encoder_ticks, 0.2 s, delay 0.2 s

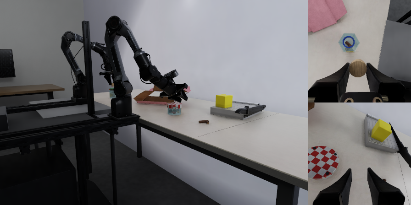R joints -47 80 -12 -64 -37 4, 256 -424 99, 79 -10 -60, 16 -92 37, 31. L joints -6 69 -38 -24 60 86, 185 199 139, 5 -34 -94, -99 -15 0, 33. Camera -471 -1174 271, 58 79 -18, 80 -60 -1
1515,2961,1907,1325,1627,2089,31,1984,2836,1611,1779,2731,3029,33

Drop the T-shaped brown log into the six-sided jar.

1391,3025,1889,1337,1619,2199,32,1984,2836,1611,1779,2731,3029,0
